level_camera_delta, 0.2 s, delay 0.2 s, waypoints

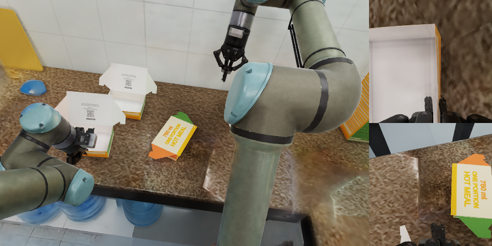R 189 493 670, -16 88 -44, -94 0 35, 0. L -304 710 465, 1 94 34, -3 34 -94, 8. Camera 772, 7 75 66, 100 -9 0

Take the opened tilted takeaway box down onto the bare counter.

R500500500500500500500 L500515499500500500499
